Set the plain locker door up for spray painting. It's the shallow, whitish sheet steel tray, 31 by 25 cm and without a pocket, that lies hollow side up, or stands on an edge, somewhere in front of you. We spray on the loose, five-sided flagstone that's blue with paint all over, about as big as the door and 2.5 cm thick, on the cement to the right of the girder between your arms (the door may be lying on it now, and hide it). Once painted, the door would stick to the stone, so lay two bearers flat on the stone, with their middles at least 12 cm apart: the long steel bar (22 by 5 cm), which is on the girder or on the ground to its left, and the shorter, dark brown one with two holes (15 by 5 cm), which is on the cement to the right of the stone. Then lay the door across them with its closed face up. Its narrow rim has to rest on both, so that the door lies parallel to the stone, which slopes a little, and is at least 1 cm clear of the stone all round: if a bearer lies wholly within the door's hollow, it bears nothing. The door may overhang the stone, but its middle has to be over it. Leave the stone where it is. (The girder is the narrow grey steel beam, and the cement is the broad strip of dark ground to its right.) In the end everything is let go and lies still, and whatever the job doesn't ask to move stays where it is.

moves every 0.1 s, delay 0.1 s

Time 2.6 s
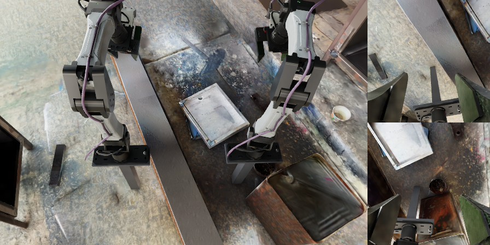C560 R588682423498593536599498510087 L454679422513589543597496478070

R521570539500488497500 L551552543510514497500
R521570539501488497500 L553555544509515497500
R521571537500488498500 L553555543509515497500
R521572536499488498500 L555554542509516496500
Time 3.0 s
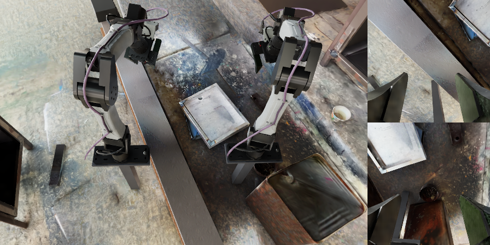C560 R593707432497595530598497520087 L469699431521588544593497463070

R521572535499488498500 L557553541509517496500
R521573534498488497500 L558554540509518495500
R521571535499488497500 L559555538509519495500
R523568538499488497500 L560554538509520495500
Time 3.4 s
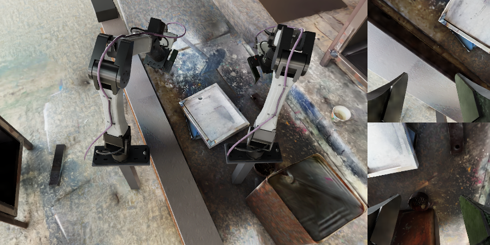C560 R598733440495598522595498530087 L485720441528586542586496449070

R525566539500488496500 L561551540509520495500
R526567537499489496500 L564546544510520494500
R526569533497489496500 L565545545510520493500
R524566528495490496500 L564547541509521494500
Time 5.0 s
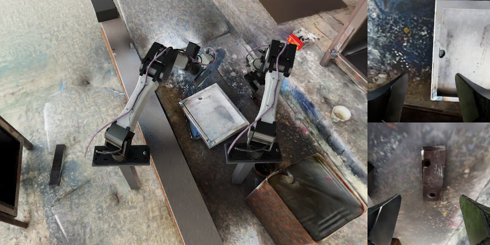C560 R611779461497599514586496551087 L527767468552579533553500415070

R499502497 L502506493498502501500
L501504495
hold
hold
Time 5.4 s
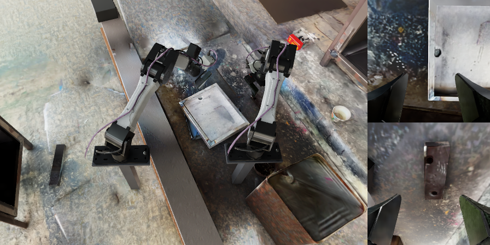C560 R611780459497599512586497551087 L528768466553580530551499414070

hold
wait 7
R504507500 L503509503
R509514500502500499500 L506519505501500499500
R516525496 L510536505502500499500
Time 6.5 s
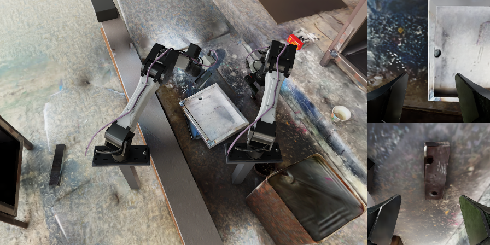C560 R611780459496599512586497551087 L528769467553579530551499414070

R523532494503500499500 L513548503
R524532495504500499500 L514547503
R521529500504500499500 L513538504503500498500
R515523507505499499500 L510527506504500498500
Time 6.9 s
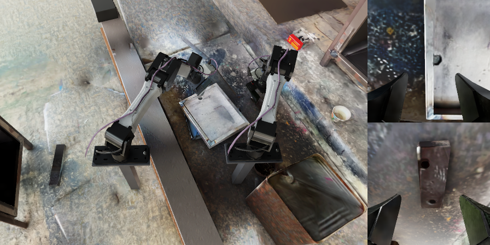C560 R616791454496599510587498550087 L530786465552581527549498413070

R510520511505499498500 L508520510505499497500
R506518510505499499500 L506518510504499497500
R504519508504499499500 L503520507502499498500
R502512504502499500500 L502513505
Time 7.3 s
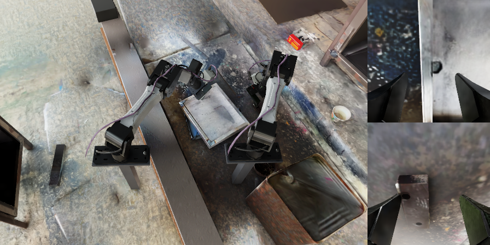C560 R618798455497599511586497550087 L531795466553580528549498413070

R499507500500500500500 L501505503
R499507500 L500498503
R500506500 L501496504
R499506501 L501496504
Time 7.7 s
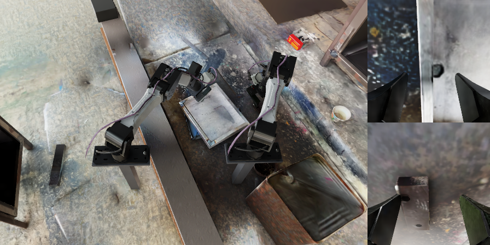C560 R618799455497599511586497550087 L531798466553580528549498413070

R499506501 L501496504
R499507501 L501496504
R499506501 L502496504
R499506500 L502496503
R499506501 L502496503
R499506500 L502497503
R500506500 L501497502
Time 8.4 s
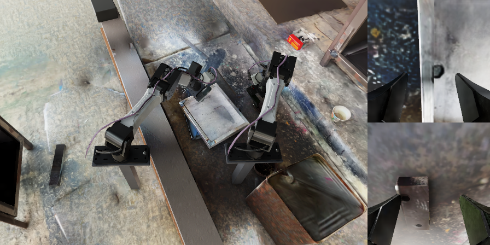C560 R618799455497599511586497550087 L532798466553580529549498413070

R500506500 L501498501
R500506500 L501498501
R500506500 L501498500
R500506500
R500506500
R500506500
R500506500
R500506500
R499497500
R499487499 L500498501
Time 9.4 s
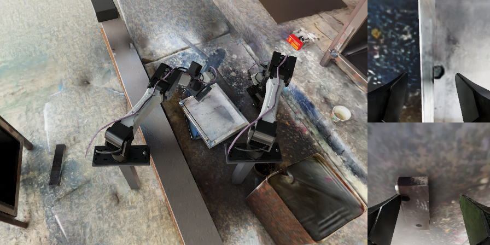C560 R618799455497599511586497550087 L532798466553580529550498413070

R501480492 L501498502
R503473486502499499500 L501497502
R505475475 L501497501
R511474474504499499500 L501497502
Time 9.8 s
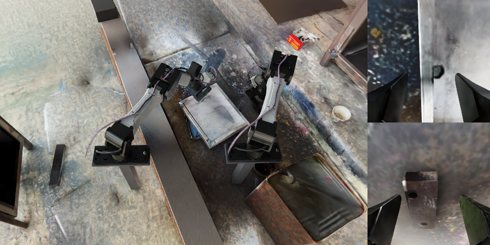C560 R616800448496600508586499551087 L532798466553580529550498413070

R517473491507500497500 L501498501
R519475506510500497500 L501498501
R516481517510499497500 L501498501
R511487518508498497500 L501498502
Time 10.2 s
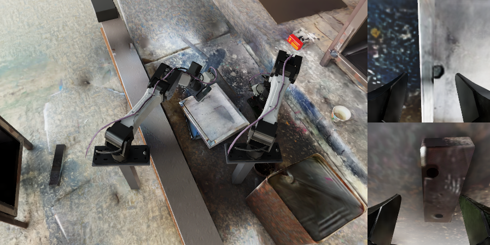C560 R617802437496600507587500550087 L532798466553580529550498413070

R509491518506499498500 L501498502
R507498514505499499500 L501498501
R504497510503499500500 L501498501
R502496504501500501500 L501498501
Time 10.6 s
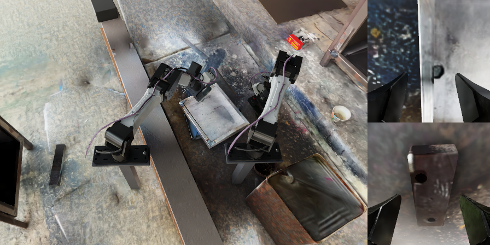C560 R619802440498599512586496551087 L532798466553580529550498413070

R500493501 L501498501
R501492502 L501498501
R501492502 L500498502
R501492502 L500498502
R501492502 L501498501
R500492502 L501498501
R500492502 L501498501
R500492502 L500498502
R500492502 L501498501
R500493502 L501498501
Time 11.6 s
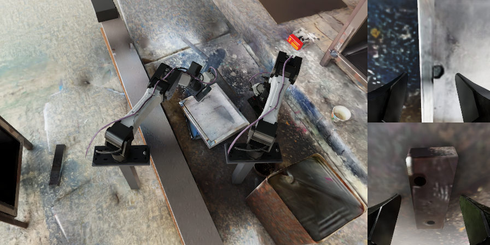C560 R619803440498599512586496551087 L532798466553580529549498413070

R501493502 L501498501
R501493504 L500498501
R502493505 L500498501
R502494507
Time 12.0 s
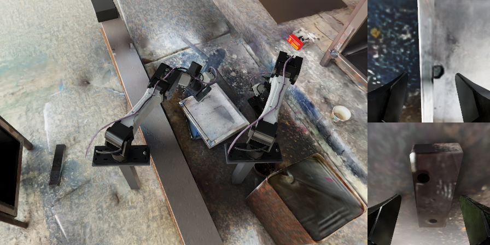C560 R619803439496599510586498550087 L532798466553580529549498413070

R503495507
R502497505
R501499503
R501500502 L499502499
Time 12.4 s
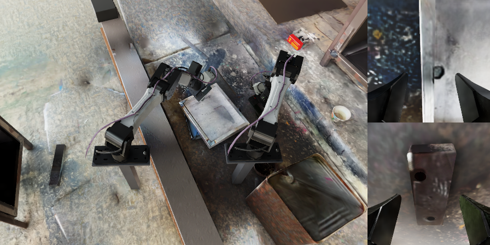C560 R619801440496599512586498550087 L532797466554579529549498413070

L499502499
L500502499
L500502499
L499502499
L499502499
L499502499
R500505501 L500502499500500501460
R500510501 L499502499500500501460
R500509500499499499460 L499502499500500501460
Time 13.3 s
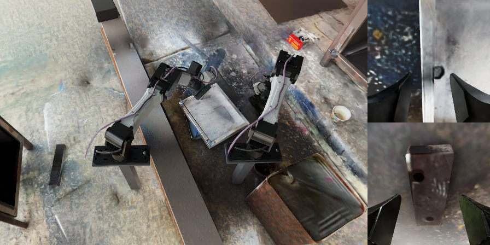C560 R619801441496599512586497550087 L532797466554579529549498413043

R499509499499500499460 L498502500500499501469
R498510496498500500460 L499502500500499501476
R501511496499500499460 L500502497499500500484
R501511496499500499460 L500502497499500500484
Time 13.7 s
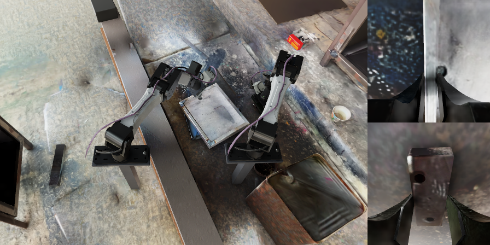C560 R619801442495599513586498550047 L531797467553579530550500413017

R501511496499500499460 L500502497499500500484
R500510496499500499460 L500502497
R500501496 L500493497
R500492496 L500484497
R501481496 L499467497
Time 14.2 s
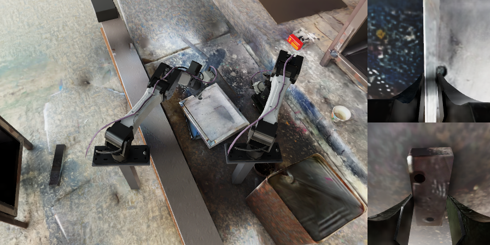C560 R619801442495599512586498550047 L531797467553579530550500413017

R501471496 L500450499
R501460496 L497432504499499499490
R501450498 L496417512499498498490
R503441501 L486401520499495498490
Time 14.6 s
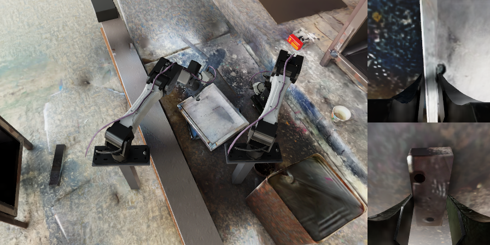C560 R618801439495599512586498550047 L527793462548584527553497415018

R507432510 L478390528499492499482
R511434519503500497490 L465385534499488500480
R514439525505500496490 L452384541500484501479
R514447525506500496490 L441382549502480501479
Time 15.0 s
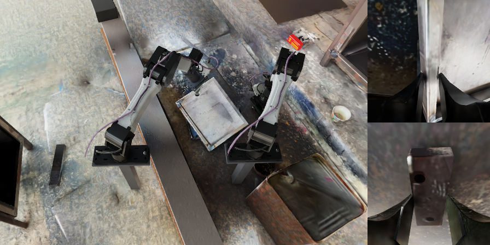C560 R616796435493599508586502551047 L524774458544588517554490416021

R512453520504500496490 L436378556505477501490
R510456517503500497490 L433376558507476503484
R510457517503500497490 L433398536501478506500
R511460516504500497490 L429443500489480511500
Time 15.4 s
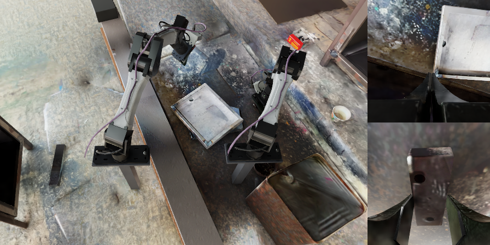C560 R617792437493599508586502551047 L504730480540584536572495431000

R500500500500500500490 L500500500500500500500
R500500500 L500500500500500500500
R498506497 L507500504503502499500
R498506496 L503495506
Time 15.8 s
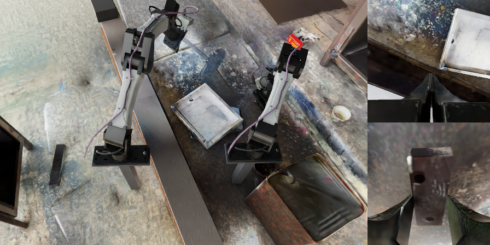C560 R617788438494599510586500551047 L500726479537586535576494435000

R499506497 L500496506
R499506498 L499497506
R499506498 L498497506
R499506498 L498500502501496500540
R499506498 L500503498499493500540
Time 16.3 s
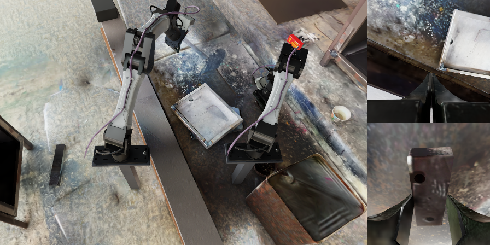C560 R617788438494599509586501551047 L500725479537586535576494435011

R499506498 L500510490496487500540
R499506498 L498517483493481500532
R499506498 L498523474490474501526
R499506498 L501525471489468501512
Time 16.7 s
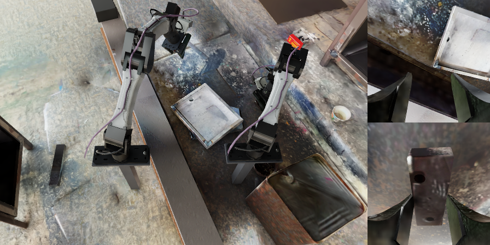C560 R617788438494599509586501551047 L500730475534588533582489444064

R500506499 L502526468488464501500
R500505499 L501527467487461501500
R501502501 L499529467487459502500
R501499503 L498530467486458502500
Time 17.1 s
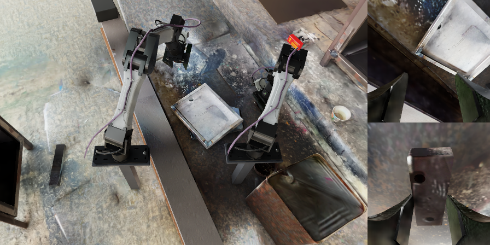C560 R617790437493599507586502551047 L501739462525593527595482474070

R502498504 L498530465486457502500
R502498504 L498531464486457502500
R501498503 L498531463486459503500
R501499502 L498530464486460503500
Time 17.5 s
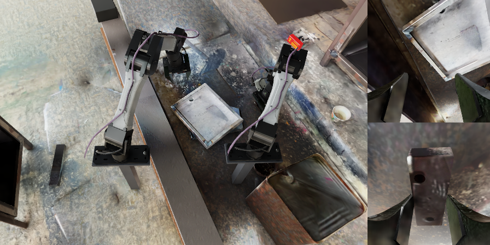C560 R617790437493599508586502551047 L502748450515597518597482515070

L498528468487464503500
L497528469488467503500
L496525474490474504500
L495524476491479504500
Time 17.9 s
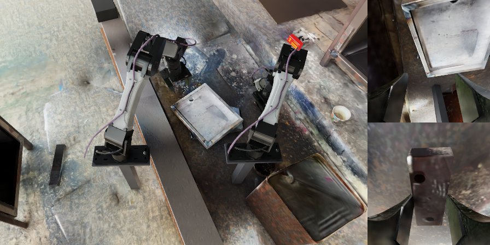C560 R617790437493599508586502551047 L503754442511599510586485548070

L495519482493487504500
L493518484494492504500
L492516485495496504500
L492517484495497505500
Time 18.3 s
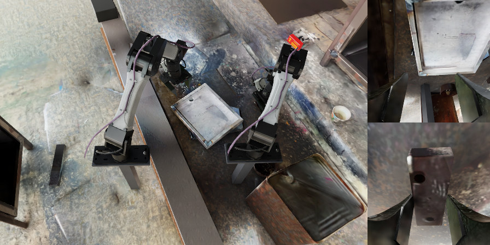C560 R617790437493599508586502551047 L504755441511599509579486559070

L492517484495498505500
L492516484495499505500
L492515486496500504500
L493513490497500504500
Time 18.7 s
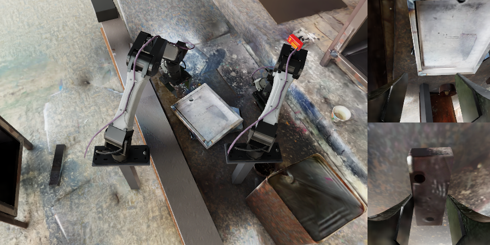C560 R617790437493599508586502551047 L504756439510599507578487561070

L494510493498500503500
L496507497
L497505498
L499503499
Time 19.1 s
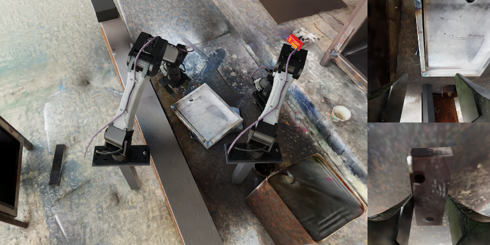C560 R617790437493599508586502551047 L502759437508600505579491561070

hold
hold
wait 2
L505509496
L509518492
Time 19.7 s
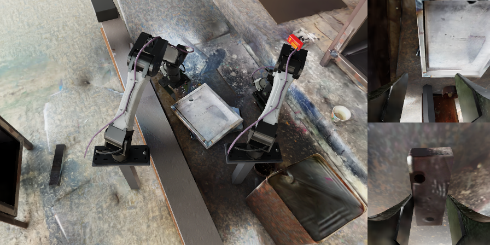C560 R617790437493599508586502551047 L502759437507600506579491561070

L514533482
L518542475
L522551470
L526556471501499499500
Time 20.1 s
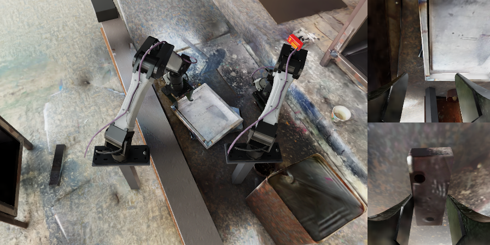C560 R617790437493599508586502551047 L506770429506600503580494560070

L526553476502498498500
L524548481503497498500
L519536492503497497500
L516527501504497497500
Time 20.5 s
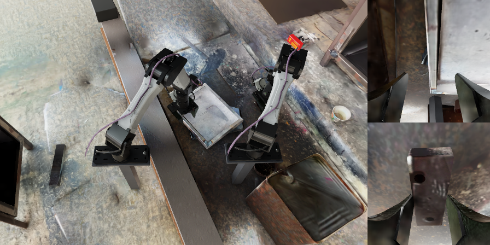C560 R617790437493599508586502551047 L512789417505600500581496559070

L512523509504497496500
L513520515505497496500
L513519517505498496500
L511518516504499497500
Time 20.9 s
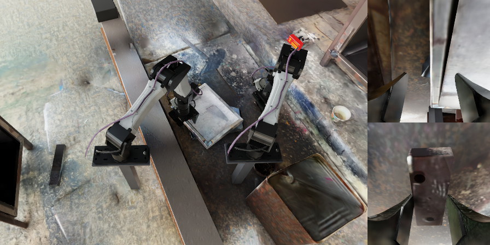C560 R617790437493599508586502551047 L513798415505600501580495560070

L506510511502499498500
L502502507500499499500
L502496507
L503495507
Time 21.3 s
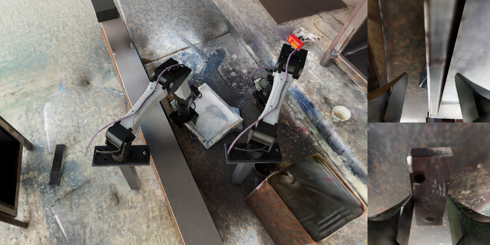C560 R617790437493599508586502551047 L514803415506600502580494560070

L503495507
L503495507
L503495507
L503495508
L503495507
L503495505
L501497501
L500497499
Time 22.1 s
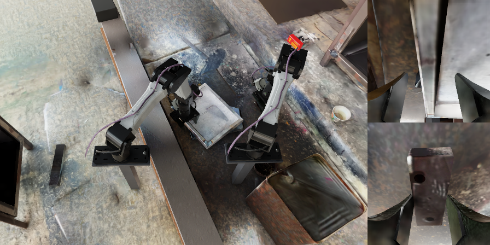C560 R617790437493599508586502551047 L515803417507600503580493560070

L500497500
L500497500
L501497501
L501497501
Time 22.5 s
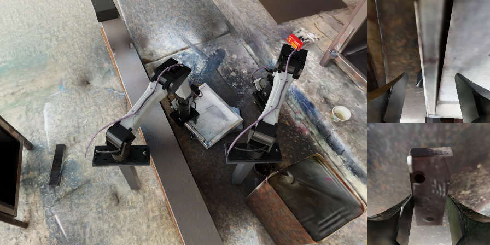C560 R617790437493599508586502551047 L515803416506600502580494560070

L502498502
L501498502
L501498502
L501498502
L501498502501500500460
L501498502501500500460
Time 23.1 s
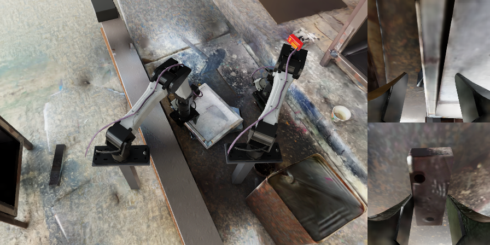C560 R617790437493599508586502551047 L515803416506600502580494560062

L501498502501500500460
L501498502501500500469
L501498502501500500476
L501498501500500500485
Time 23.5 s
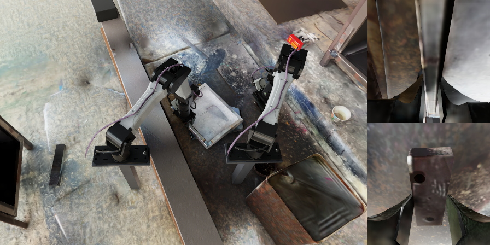C560 R617790437493599508586502551047 L515802416506600502579494560016

L501498501500500500485
L502498501500500500485
L501498501
L501498501
L501498501
L501498501
L501491501
L501483501
L501476501
L501469501
L502472502
L503478504
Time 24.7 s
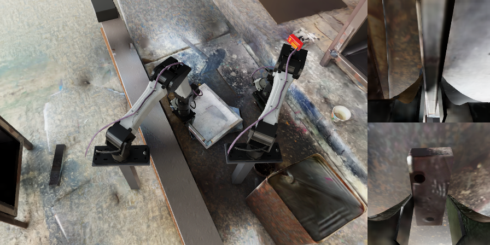C560 R617790437493599508586502551047 L514800415504600501579496561016

L506483506502501497490
L507484506503501497490
L507484506503501497490
L508485507503501497490
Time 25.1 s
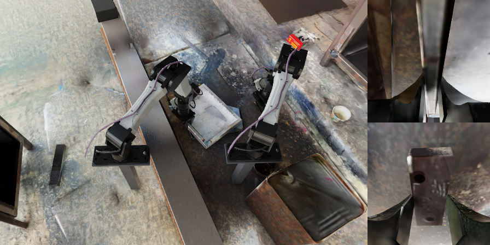C560 R617790437493599508586502551047 L513798415502600500579498561016

L509486509503501496490
L511488510503502496490
L511491510503502495490
L511493510503502495490
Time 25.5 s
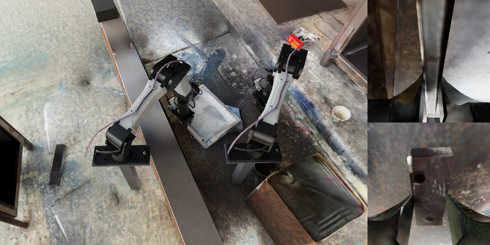C560 R617790437493599508586502551047 L512796414501600499579500562017

L511495509503502495490
L510496509503501495490
L510496509503501496490
L510496508503501496490
L510496508503501496490
L510497508503501496490
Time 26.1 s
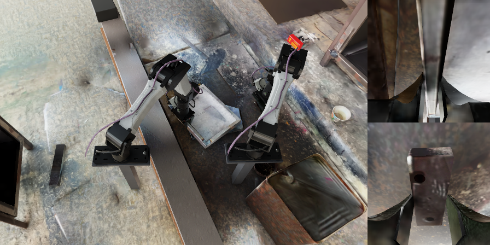C560 R617790437493599508586502551047 L512796414501600499579500561017

L510497508503501496490
L509497508502500496490
L509498507502500496490
L509498507502500496490
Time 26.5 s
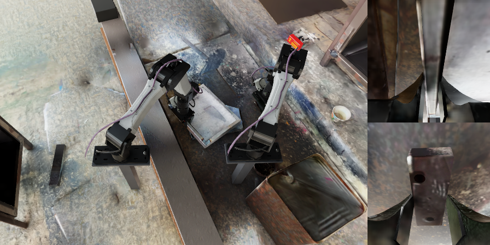C560 R617790437493599508586502551047 L511796415501600500580499561017

L509498507502500496490
L509498507502500496490
L508498507502499496490
L509498506502499496490
L508498506502499497490
L508498506502499497490
L507498507502499497490
